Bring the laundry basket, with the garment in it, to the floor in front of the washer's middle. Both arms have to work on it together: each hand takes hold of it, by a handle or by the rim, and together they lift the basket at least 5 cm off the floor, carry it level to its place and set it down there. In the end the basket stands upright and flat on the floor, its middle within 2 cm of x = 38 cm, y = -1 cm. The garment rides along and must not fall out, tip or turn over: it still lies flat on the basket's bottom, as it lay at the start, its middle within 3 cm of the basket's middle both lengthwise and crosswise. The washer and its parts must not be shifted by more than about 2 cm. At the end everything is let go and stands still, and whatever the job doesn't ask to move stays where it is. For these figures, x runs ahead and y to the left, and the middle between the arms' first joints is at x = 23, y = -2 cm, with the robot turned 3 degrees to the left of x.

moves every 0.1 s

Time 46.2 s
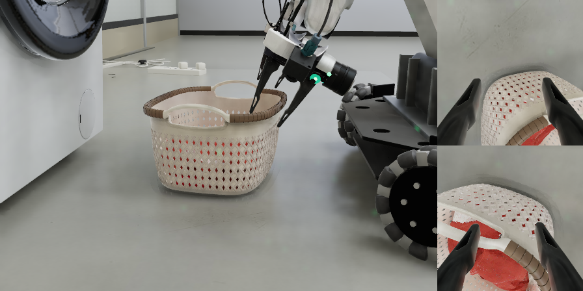C514 R522540544460591509591541491042e546460535 L511538441456589505412455514041e539459444

R499499500503494499500 L497499504497507501500
R499499500506488499500 L493499509493515501500
R499499500506486499500 L491499510492517501500
R499499499506486498500 L491498510493516502500
R499498499507486498500 L490498510493516502500
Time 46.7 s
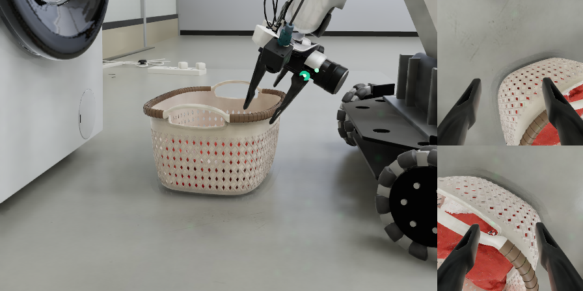C514 R521540544460591510591538516042e547459537 L508538446456590506419458542041e539459443

R499498500507487499500 L489499510493517502500
R499498500506487499500 L489499511493517503500e495502491
R498498499506486498500 L489498511493517502500e494502491
R498497499507486498500 L489498510493517502500
R498497499506486499500 L489498510493517503500
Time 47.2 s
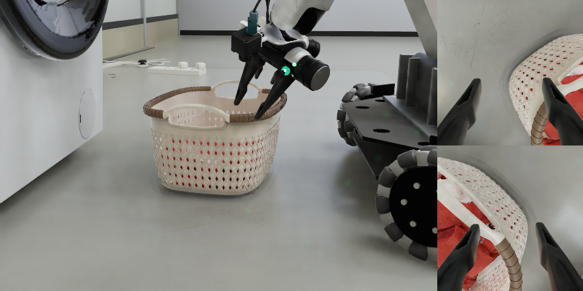C514 R520539543460591511584532544042e547459539 L504537452456589508439463570041e537460440

R498497500506486499500 L489498510493517502500
R497497500507487498500 L489498511493517502500
R497497499507487498500 L489498511493517503500
R497497499506486499500 L489498511493516502500
R497496499506486499500e499498511 L489498511493516502500
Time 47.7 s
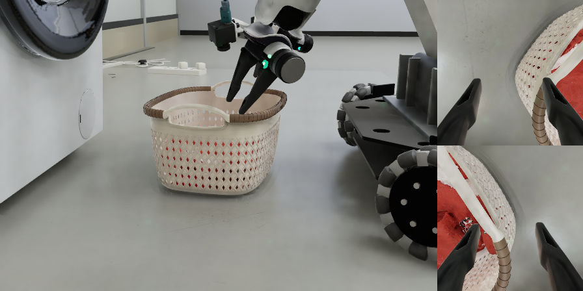C514 R518537543459591511570523567042e547458542 L500536457456590509465474590041e534461439

R496496499507486499500 L489498511493517503500
R496496499507486499500 L489497511493517502500
R496496499506487499500 L489497510493516502500
R497498499503492499500 L492498506496510502500
R495496498504492499500 L492495507496510502500
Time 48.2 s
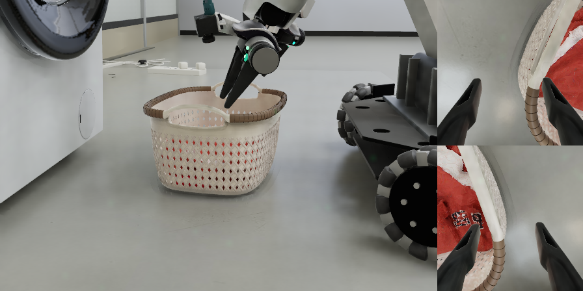C514 R516535542458590512554514583042e547457546 L496535462457590511491484598041e531463437

R492492497506488499500 L490492510493515502500
R490490497506486499500 L487490513493517502500
R490489497506486498500 L486489514493517502500
R490490497507486498500 L487489512493517503500
R491492497507486499500 L488490511493516503500e496502501
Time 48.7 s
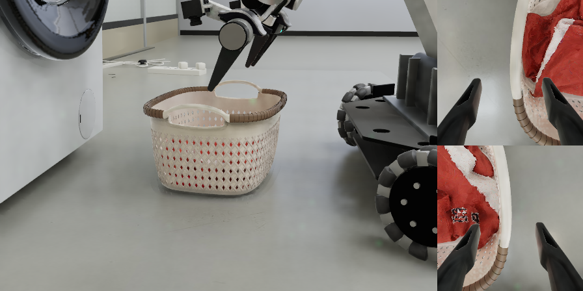C514 R511530541458590512533503594042e546456550 L492531468458590512519496598041e526464434

R494496498503492500500 L493495506496509502500e501501504
R498499500 L498499503
Re503499496
Re503500496
hold
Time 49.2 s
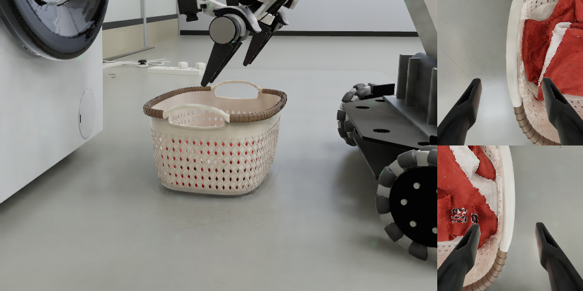C514 R510529540458590511527500596042e546456551 L490529469457590512527500596041e526465435

hold
hold
hold
R497504500 L499505500
R495509501 L497510500
R494512502 L493511501
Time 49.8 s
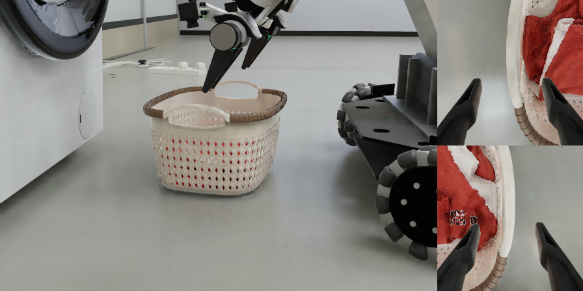C514 R509532541458590511527500596042e545457550 L490532469458590511527500596041e526466437

R494512501 L492510502
R494511501 L491510502501499500500e497505513
R494511501 L491511502e496505513
R494511501 L493511503
R494511501 L491510503
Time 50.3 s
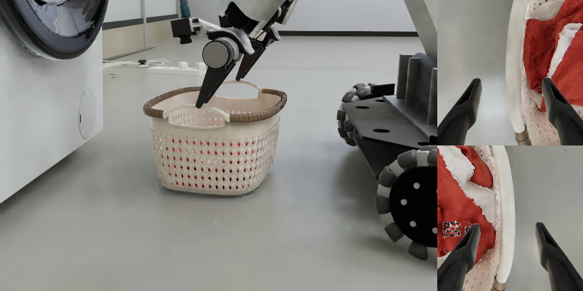C514 R506538542458590512527500596042e541462548 L487538470459590512527500596041e523468442

R494512501e492509491 L491510502
R494512501e492509491 L491510502
R495509501500501499490 L492508502500500501489
R496506500500500500490 L493505502500500501489
R499503500500500500464 L495502501500500501464
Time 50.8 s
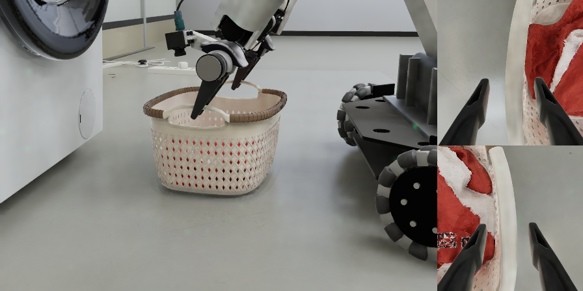C514 R504542542458590512527500596025e537465545 L485543471458590512527500596023e519470445

R500501500500500500468 L496500501500500501469
R500500500500500500484 L497499501501500500484
R500500499500500500492 L497499501501500500491
R500500499500500500492 L497499501500500501491
R500500500500500500492 L497499501500500501491
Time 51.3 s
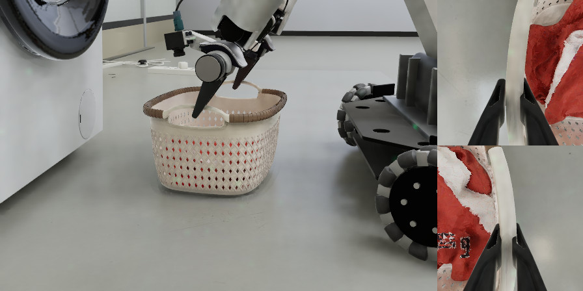C514 R504542542458590512527500596010e537465546 L485543471459590512526500596010e519470445

R500497500 L498496501
R500494500 L499493501
R501485499 L501485500
R501478499 L502479500
R499476499 L501476499
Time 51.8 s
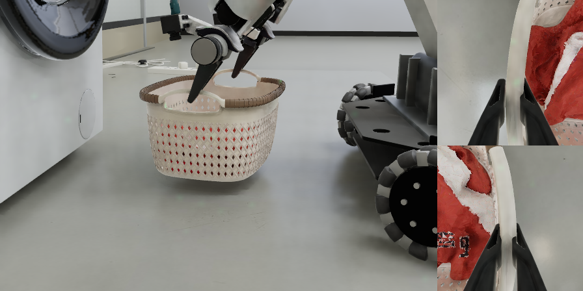C514 R503535542458590512527500596010e541461548 L483535471458590511526500597010e521468441

R496476497 L498476497
R492480495 L494480495
R489484493 L491484494
R488488493e504500493 L490488494
R489491494e504501490 L491492494e502499499
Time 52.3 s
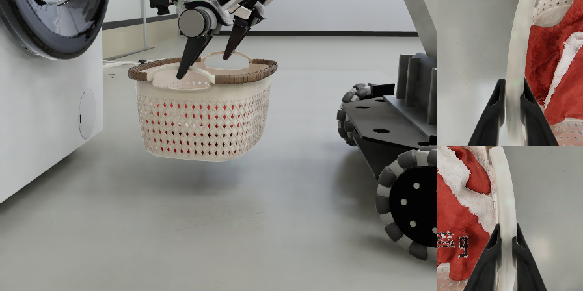C514 R498526540458590512526499596010e544459550 L478526468458590512527500596010e522466435

R494495496 L495496497e503499502
R498499499
L502500500
L502500500
L502500500
hold
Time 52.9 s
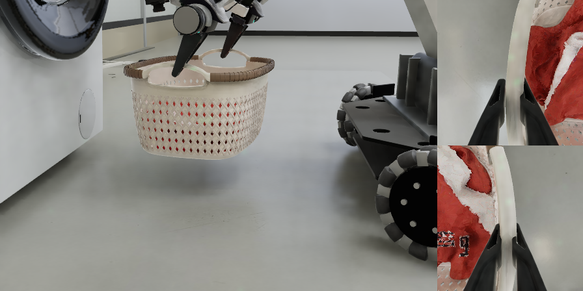C514 R497526539458590512527500596010e544459548 L477526467458590512526500596010e523466436

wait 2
R495500497 L496500498
R490500495 L490500495
R487499493 L486500494
R487500493e497507487 L486500494
R487500493e498507484 L485500494
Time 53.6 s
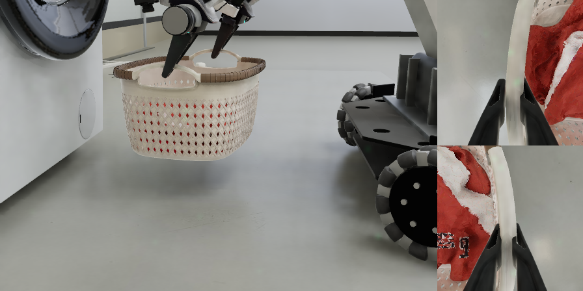C514 R492526537458590513527499596010e542462545 L473526465458590512526500597010e520467435

R488500492 L485500494
R487500492 L485500493
R487500493 L486500493
R488503493e494506486 L486502494
R489505493e494507483 L486505494
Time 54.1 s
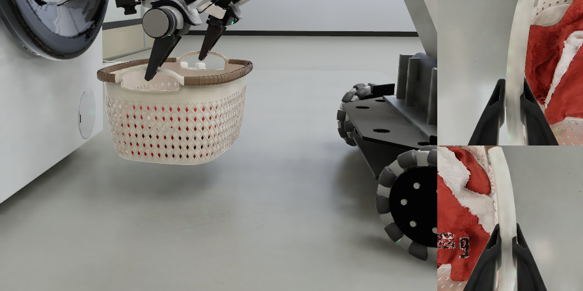C514 R486527534458590512527499596010e538465540 L467527462459590512526500597010e516468434

R490507494 L487507495
R490508494 L488508495
R492510496 L490509496
R493511496 L491510497
R496512498 L493512499
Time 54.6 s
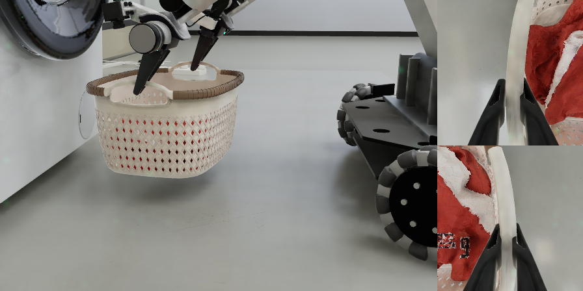C514 R482532531458590512527499596010e533469537 L463532460458590512526500596010e511469436

R497513499 L495512500
R499513499 L497512500
R499513499 L497512501
R499513500 L497513501
R499513500 L497513501
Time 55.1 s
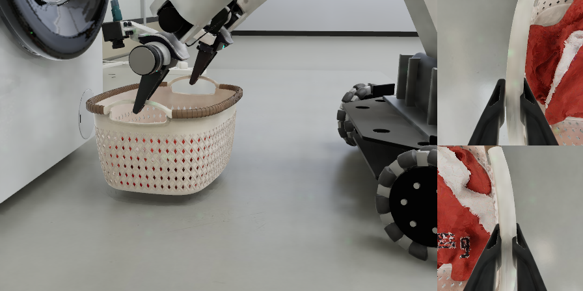C514 R481539531458590512527499596010e529471535 L463540459458590511526500597010e508471440

R500511500 L497510501
R499508500 L497507501
R499506500 L496504501
R499504500 L496503501
R500502500500500500533 L497501501500500500532
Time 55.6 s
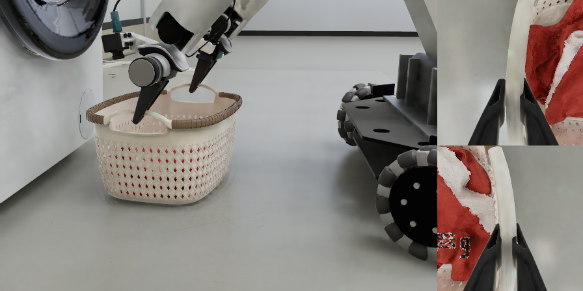C514 R481543531458590512527500596014e526472534 L463543460459590511526500597014e505471443

R500500499499500500533 L498500501500500500532
R501500500499500500523 L497499500500500501523
R501500501500500500505 L497499499
R502501501 L497499499
L497499499
